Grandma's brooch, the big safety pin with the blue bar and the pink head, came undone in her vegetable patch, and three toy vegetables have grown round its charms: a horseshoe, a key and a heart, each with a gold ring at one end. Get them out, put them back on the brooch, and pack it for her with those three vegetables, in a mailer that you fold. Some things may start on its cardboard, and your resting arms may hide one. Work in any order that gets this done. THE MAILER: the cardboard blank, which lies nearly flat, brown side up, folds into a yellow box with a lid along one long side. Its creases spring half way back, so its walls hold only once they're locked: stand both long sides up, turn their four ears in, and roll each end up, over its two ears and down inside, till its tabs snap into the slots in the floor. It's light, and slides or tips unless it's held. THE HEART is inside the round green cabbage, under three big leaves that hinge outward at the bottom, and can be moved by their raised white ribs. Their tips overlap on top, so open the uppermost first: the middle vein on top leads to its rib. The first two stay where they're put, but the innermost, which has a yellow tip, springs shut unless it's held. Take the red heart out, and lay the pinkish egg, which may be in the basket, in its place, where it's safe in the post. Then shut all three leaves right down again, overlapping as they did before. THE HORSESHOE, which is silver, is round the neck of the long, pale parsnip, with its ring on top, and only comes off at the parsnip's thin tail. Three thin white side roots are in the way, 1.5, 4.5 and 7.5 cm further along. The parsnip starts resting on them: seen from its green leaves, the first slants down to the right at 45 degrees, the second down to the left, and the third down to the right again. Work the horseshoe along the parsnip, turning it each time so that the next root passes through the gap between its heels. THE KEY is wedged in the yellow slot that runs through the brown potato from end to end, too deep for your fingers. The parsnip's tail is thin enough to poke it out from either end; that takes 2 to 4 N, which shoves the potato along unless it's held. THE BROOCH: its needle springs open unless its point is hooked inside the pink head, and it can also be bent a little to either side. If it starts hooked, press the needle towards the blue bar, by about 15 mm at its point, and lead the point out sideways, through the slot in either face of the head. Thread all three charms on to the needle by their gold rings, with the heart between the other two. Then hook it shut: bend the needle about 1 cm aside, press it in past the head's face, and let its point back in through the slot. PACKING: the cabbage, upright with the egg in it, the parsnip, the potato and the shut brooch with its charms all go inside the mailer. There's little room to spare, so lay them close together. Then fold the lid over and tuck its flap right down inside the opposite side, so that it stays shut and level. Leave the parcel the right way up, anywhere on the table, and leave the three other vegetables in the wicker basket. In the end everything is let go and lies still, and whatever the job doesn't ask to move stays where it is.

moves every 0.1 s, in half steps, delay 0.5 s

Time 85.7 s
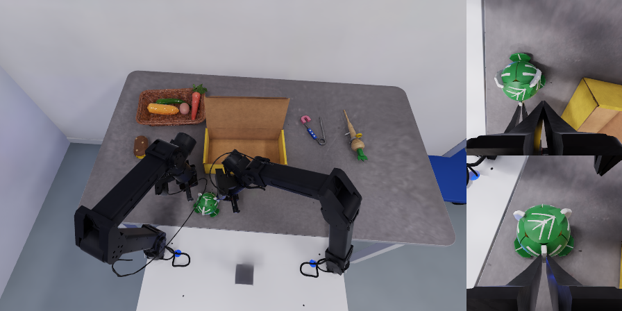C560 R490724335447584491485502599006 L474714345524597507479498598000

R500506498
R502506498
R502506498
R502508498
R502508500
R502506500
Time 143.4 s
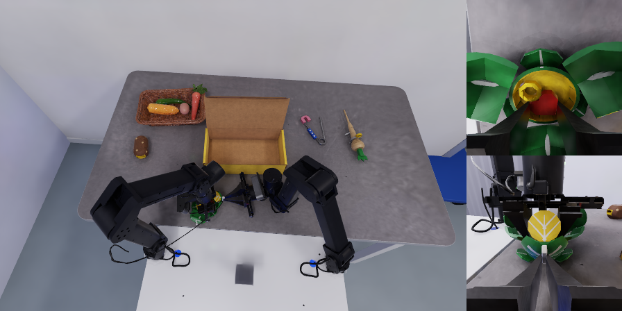C560 R496726337402510483483506598006 L485740336511599502489499599031

R498480496506496506495 L496502498
R498480496506496506495 L496502498
R498480496506496506495 L496500498
R498480496504494506495 L496500498
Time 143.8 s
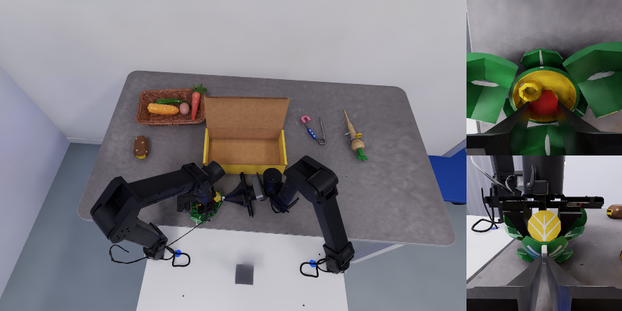C560 R496726337402510483483506598006 L485740336511599502489499599031

R498480496504494508495 L496502498
R500482496506496508495 L496502498
R500482496506494508495 L496502498
R498482496506494506495 L496502500
R498482496506494506495 L496502500
R498482496506494506495 L492460499
R498482496506496506495 L486418499
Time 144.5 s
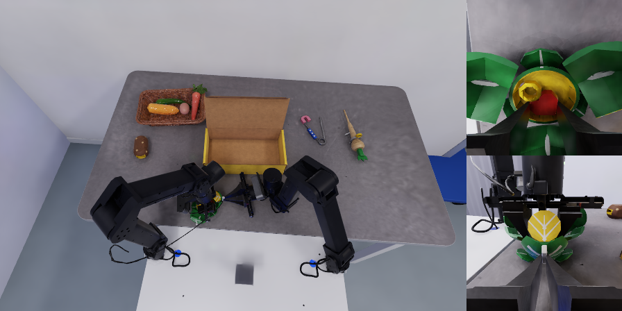C560 R496726337402510483483506598006 L485740336511599502489499599031

R500484498506496506495 L482390501500504502500
R500486498506496506495 L480388503502510502500
R500486498506496506495 L457408517500510502500
R500488498506496506495 L434428530500506502500
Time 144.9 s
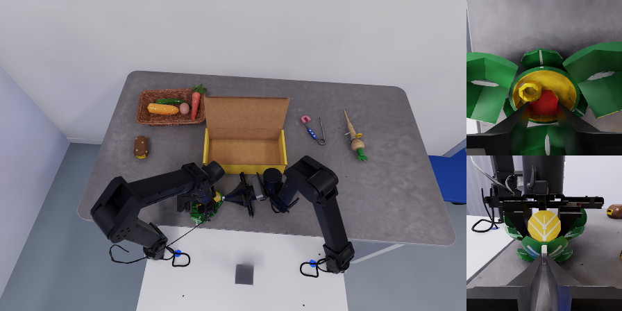C560 R496725336402510482483506598006 L484739336511599501489500599031

R500488498506496506495 L428460537500502500500
R500488498506498504495 L434482538500498498500
R500490498506498504495 L444492538
R500492498506498504495 L444494542502498498500
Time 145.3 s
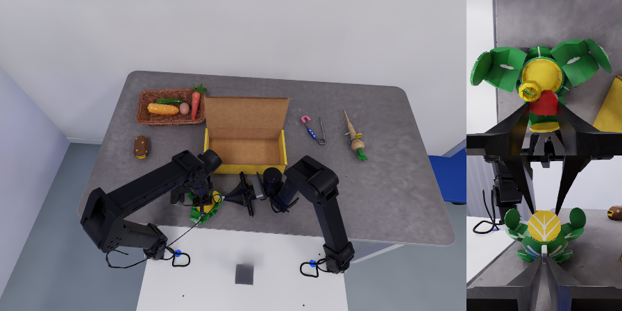C560 R496725336402510482482506598006 L481721337510599502492499600031

R498490498506498504495 L443494544502496498500
R498490498506498504495 L444494542
R500490498504498504495 L470492526508544498500
R500490498504498504495 L491492513514590497500
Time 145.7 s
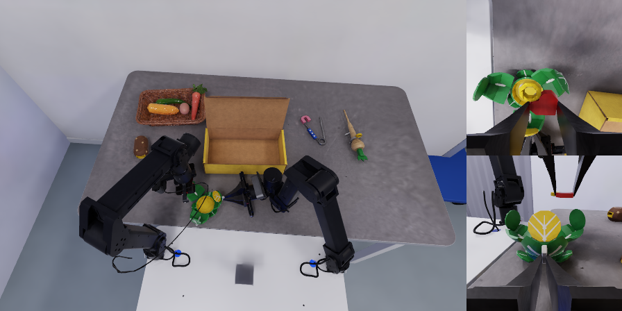C560 R496724336402509482482506598006 L468716343509600500490501599031

R498490498506496504495 L500490508516618497500
R498490498506496504495 L500490508516624499500
R498490498506496504495 L500490508518626499500
R500490498506498506495 L500490508518626499500
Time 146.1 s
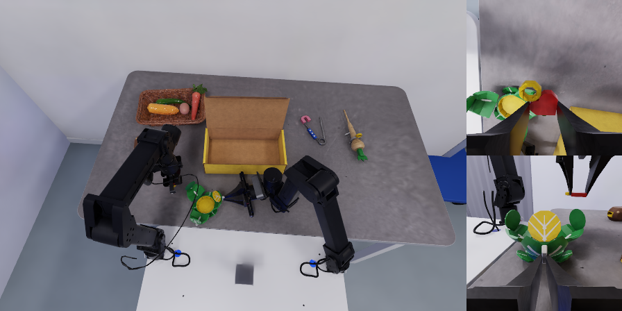C560 R496724336402509482482506598006 L457716350509600500490501600031

R500490498506498506495 L500490508518626499500
R500490498506498506495 L500490508518626499500
R500492498506498504495 L501490510518626499500
R500492498506498504495 L503490510518626499500
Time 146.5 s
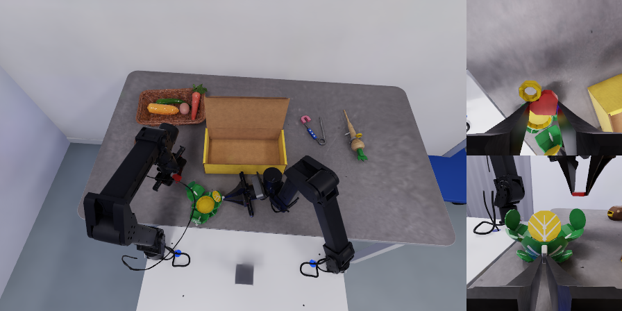C560 R496725336402510482482507598006 L457716351511599499555494583031

R500492498506496504495 L503490510518626499500
R498492498504496504495 L503490510518626497500
R498492498504496504495 L489512519512594503500
R500492498504498502495 L478534525508562507500
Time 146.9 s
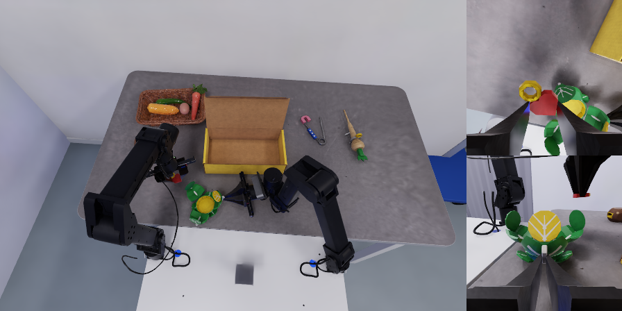C560 R496724336402509482482506598006 L458716350512599499597489520031

R500494498506498502495 L468548528507542510500
R500494498506498504495 L468546532507538510500
R500492498506498504495 L470546532507538510500
R500490498506498504495 L472544532507536510500
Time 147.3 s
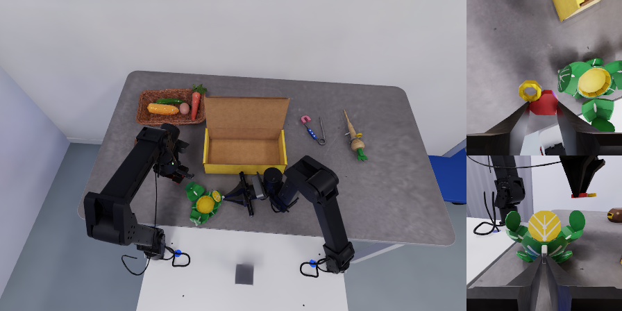C560 R496724336402509482482505598006 L457717349510599497584490447031

R500490498506498504495 L484524525506524506500
R498490498506498504495 L489522523504520504500
R498490498506498504495 L491524519504520504500
R498490498506498504495 L491528517502520504500
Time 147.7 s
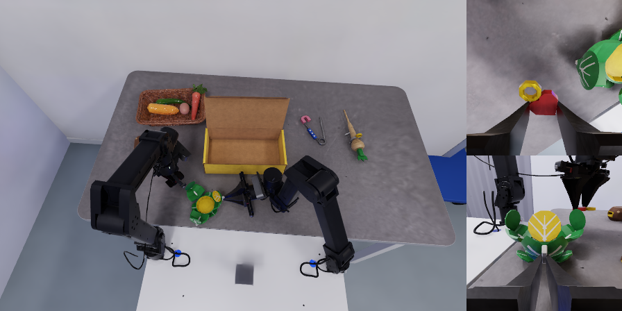C560 R496724336402509482482506598006 L451727351501600495566495425031

R498490498506498504495 L493516518504514502500
R498490498506498504495 L497514516504508500500
R500492500504498504495 L501512512506504498500
R500494500 L503512512
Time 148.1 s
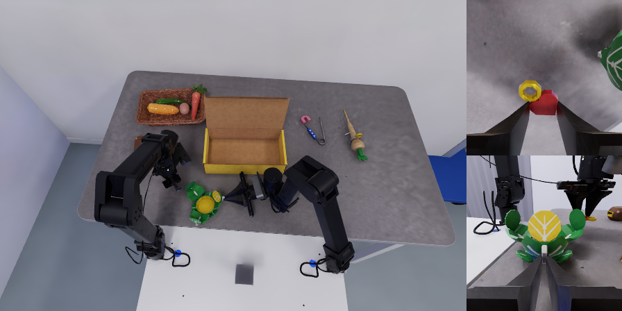C560 R496724336402509482482506598006 L447734353495600495553499415031

R500496500 L503510512
L503510512504500498500
L505510512
L505506512
